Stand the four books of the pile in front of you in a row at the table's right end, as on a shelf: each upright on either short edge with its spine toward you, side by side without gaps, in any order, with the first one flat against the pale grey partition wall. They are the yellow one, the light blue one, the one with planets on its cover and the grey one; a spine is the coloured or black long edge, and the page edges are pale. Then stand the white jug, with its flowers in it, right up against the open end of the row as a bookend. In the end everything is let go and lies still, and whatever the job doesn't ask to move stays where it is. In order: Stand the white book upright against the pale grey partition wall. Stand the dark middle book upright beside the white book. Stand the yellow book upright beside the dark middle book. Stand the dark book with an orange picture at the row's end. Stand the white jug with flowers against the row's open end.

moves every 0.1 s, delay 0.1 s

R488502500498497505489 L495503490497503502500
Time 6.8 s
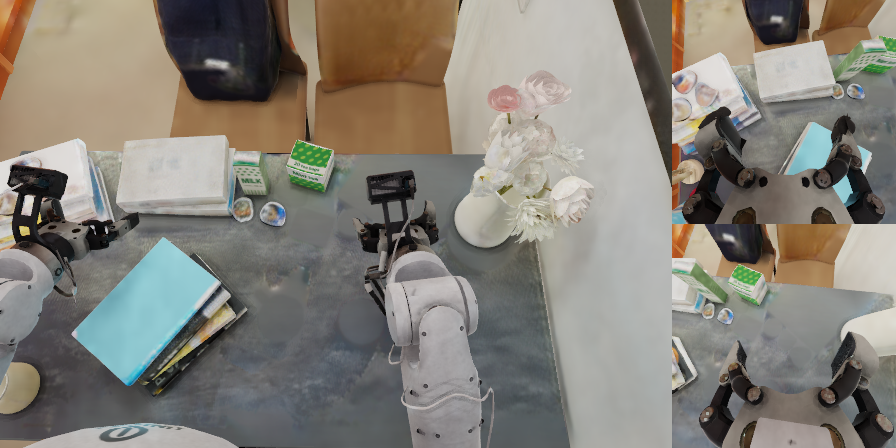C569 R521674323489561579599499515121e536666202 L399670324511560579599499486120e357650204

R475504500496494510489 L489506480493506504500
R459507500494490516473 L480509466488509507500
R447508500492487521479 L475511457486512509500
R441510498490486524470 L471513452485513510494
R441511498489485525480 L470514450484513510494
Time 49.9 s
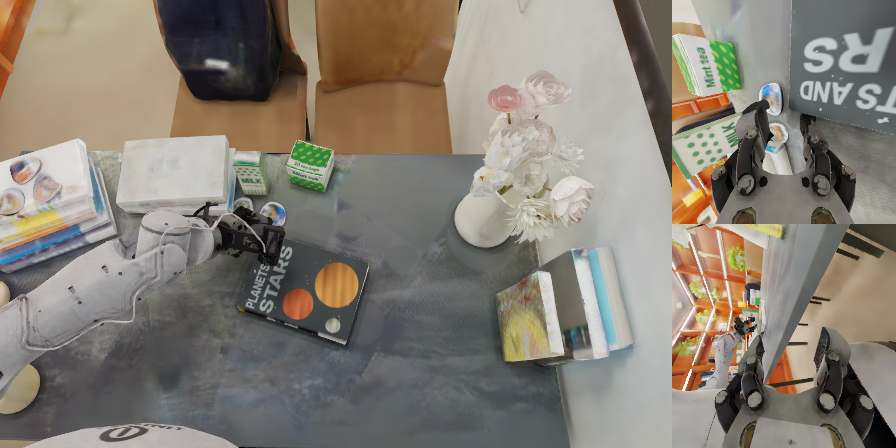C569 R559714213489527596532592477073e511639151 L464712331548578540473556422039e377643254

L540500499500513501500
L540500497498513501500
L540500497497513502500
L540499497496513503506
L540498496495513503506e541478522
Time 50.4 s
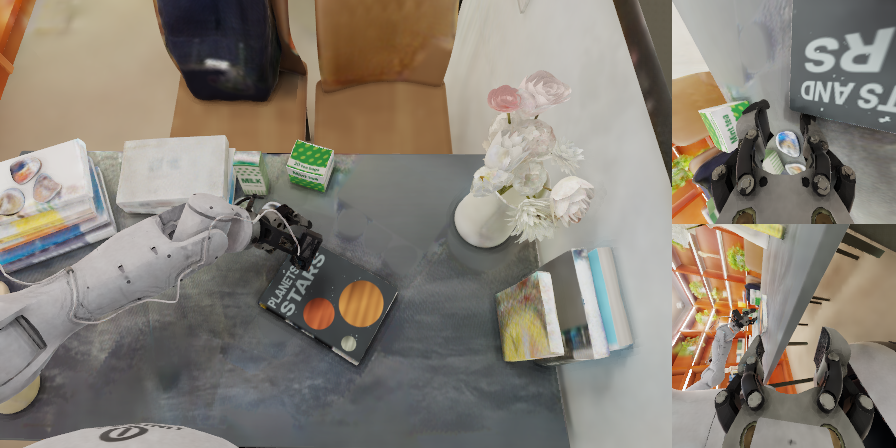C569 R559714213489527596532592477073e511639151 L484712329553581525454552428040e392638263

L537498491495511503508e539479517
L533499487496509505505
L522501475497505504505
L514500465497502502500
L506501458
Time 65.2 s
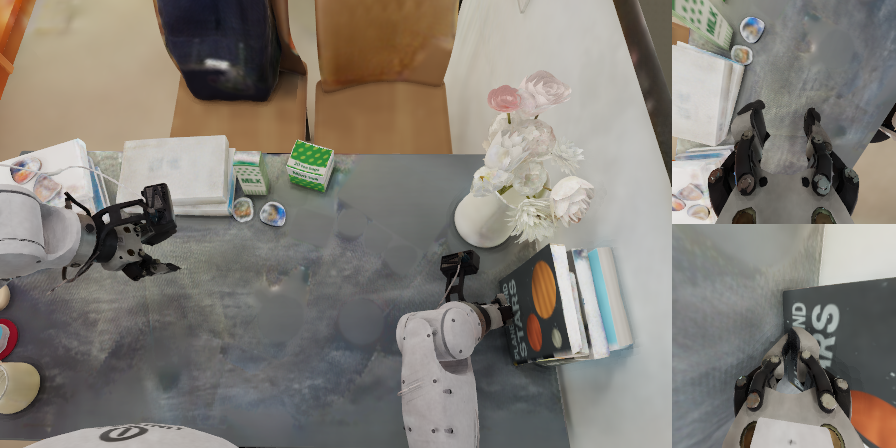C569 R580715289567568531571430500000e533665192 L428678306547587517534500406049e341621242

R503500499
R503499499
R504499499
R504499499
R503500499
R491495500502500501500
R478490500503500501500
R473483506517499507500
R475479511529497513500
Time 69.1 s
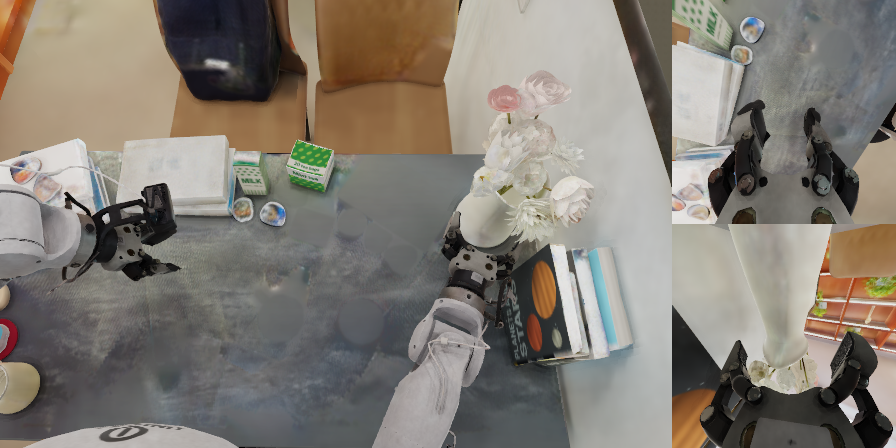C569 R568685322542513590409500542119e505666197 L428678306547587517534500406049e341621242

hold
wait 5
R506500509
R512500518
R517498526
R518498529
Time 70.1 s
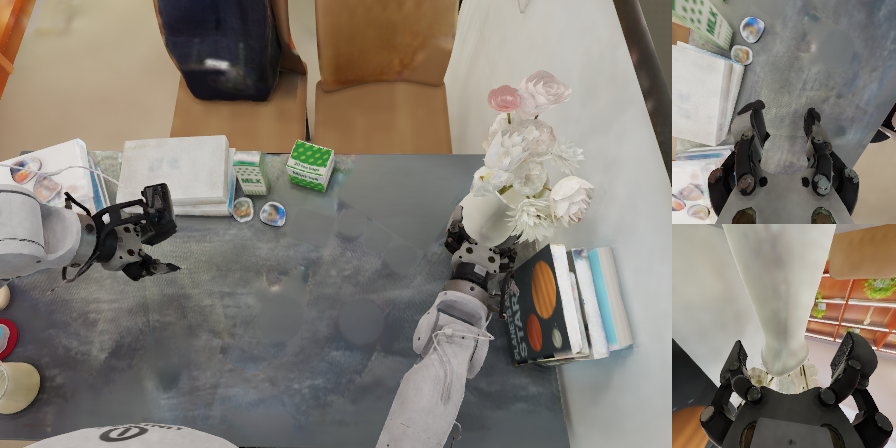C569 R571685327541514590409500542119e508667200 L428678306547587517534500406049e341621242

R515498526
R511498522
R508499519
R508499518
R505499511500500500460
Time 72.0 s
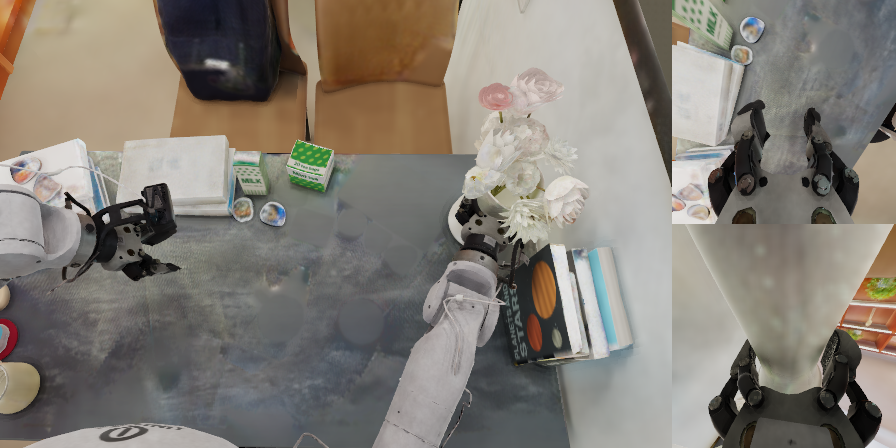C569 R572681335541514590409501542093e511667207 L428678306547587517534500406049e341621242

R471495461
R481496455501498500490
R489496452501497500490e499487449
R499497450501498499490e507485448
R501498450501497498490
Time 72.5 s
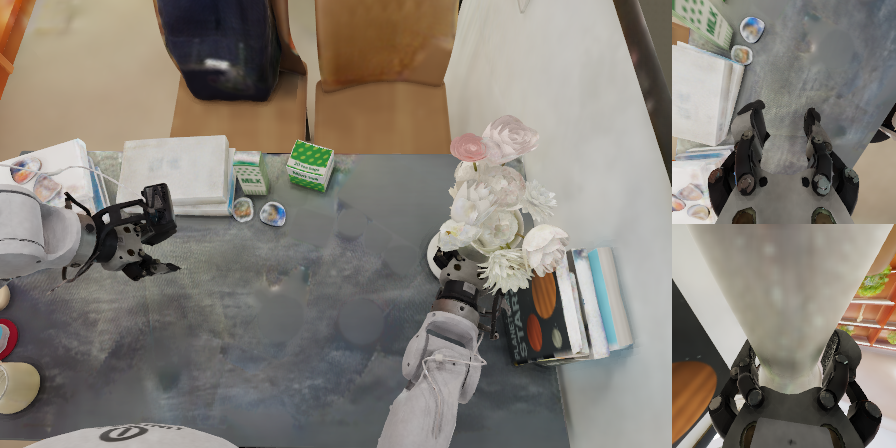C569 R562681312537515592407499537093e504662184 L428678306547587517534500406049e341621242

R502498451501497499490
R504499450500498499490
R504499455500498499490e508475460
R504499460e512476464
R507500474
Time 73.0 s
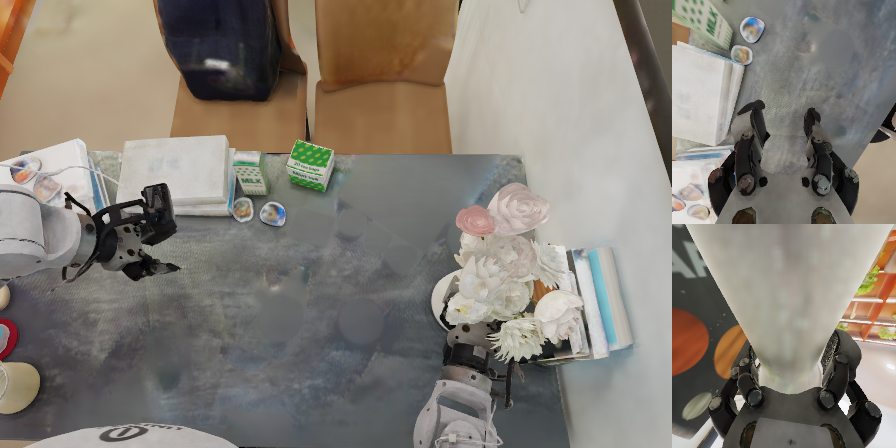C569 R562682292533514593406499533093e506653166 L428678306547587517534500406049e341621242

R510502486
R512501494
R513501497e514500498
R511500500e514501499
R509500500
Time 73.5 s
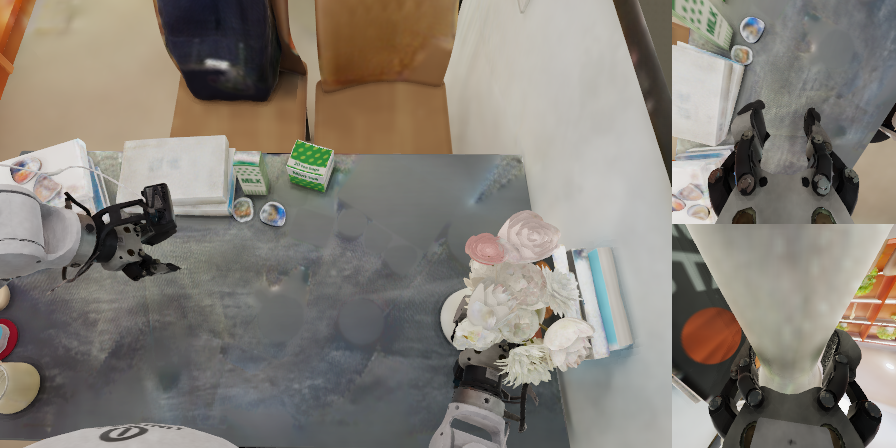C569 R567685286532515594405500533093e510650161 L428678306547587517534500406049e341621242

R505499500
R504499500
R504499500
R504499499
R504499499
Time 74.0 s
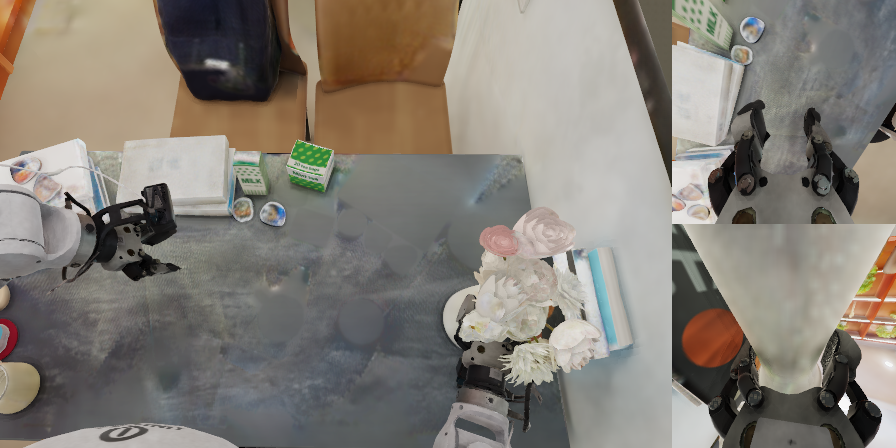C569 R567684286532514594405499532093e512650161 L428678306547587517534500406049e341621242

R503499499
R503499499
R504499499
R501500499500500499514
R498500499500500499512
R499500499500500499510
hold
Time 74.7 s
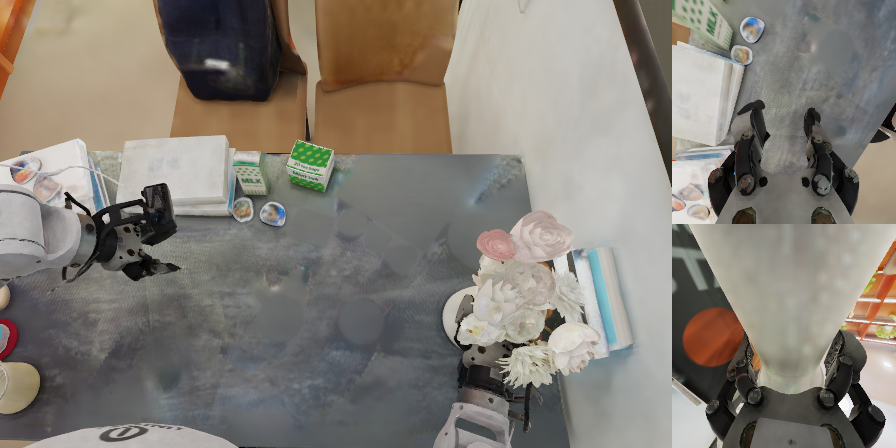C569 R567684286532513594405501532103e511649160 L428678306547587517534500406049e341621242

R495499491
R493498482
R490497472
R488496466
R487497464
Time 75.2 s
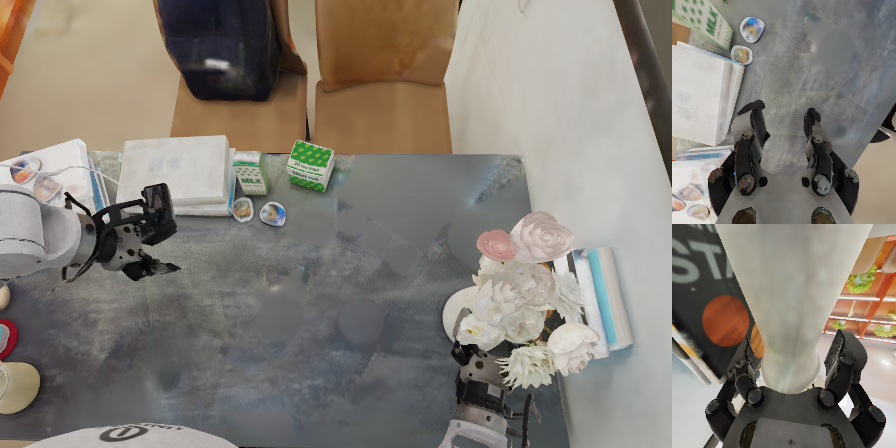C569 R564682277532512594405501532103e509643155 L428678306547587517534500406049e341621242

R487498464e497467475
R490498470e503470479
R491499477
R494499488
R497500495
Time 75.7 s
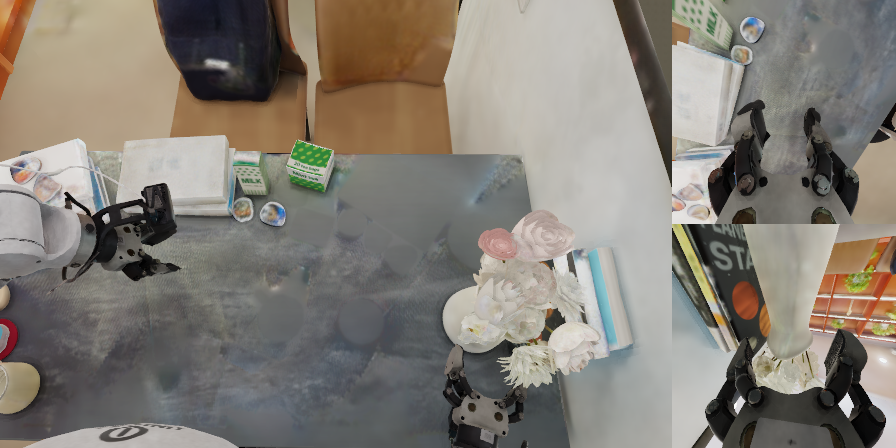C569 R560681265532513594405501532103e507632147 L428678306547587517534500406049e341621242

hold
hold
hold
hold
hold
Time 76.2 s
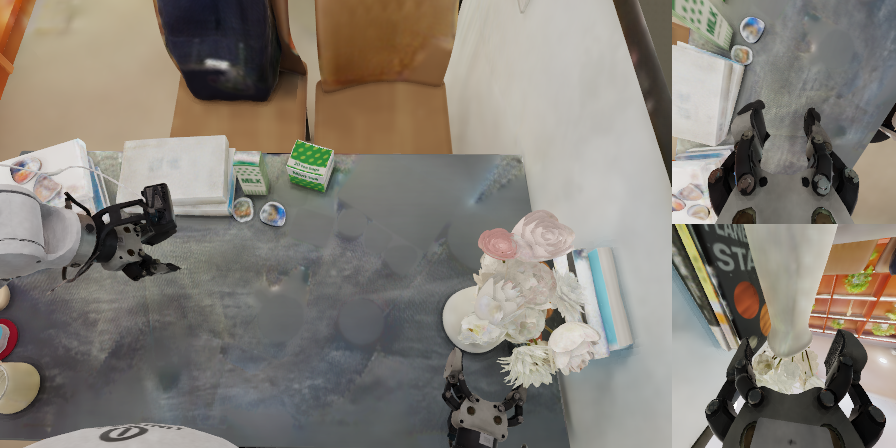C569 R560681264532513594405501532103e507631146 L428678306547587517534500406049e341621242

hold
hold
hold
hold
hold
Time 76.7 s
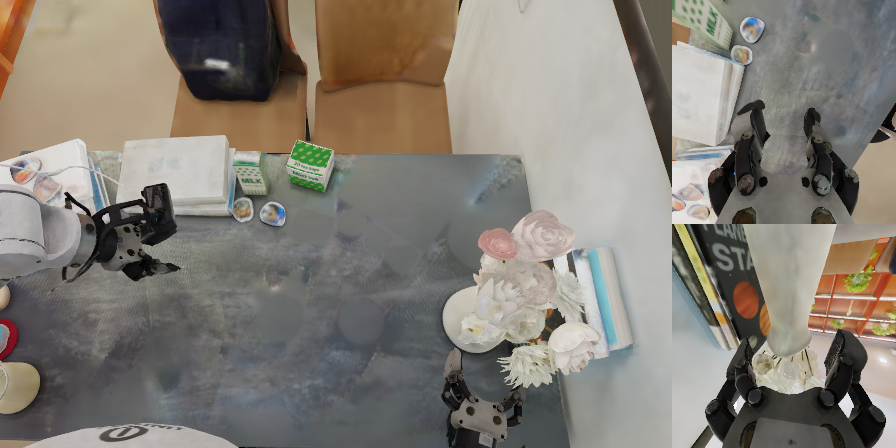C569 R560681264532513594405501532103e506631146 L428678306547587517534500406049e341621242

hold
hold
hold
hold
hold
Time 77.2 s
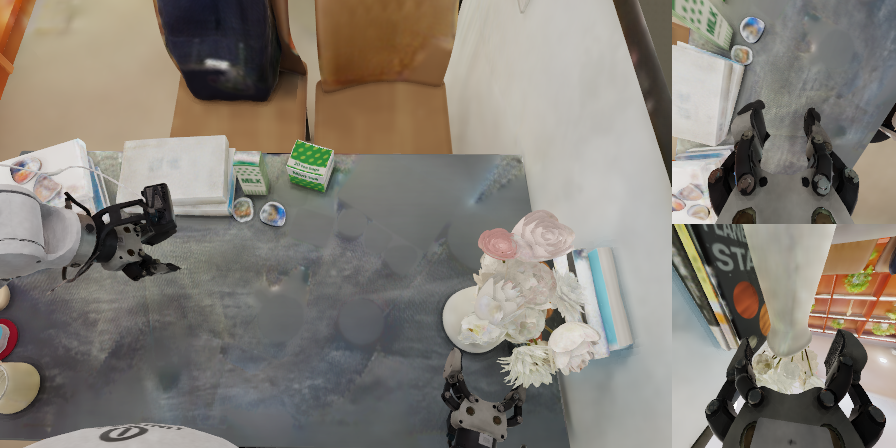C569 R560681264532513594405501532103e506631146 L428678306547587517534500406049e341621242

done
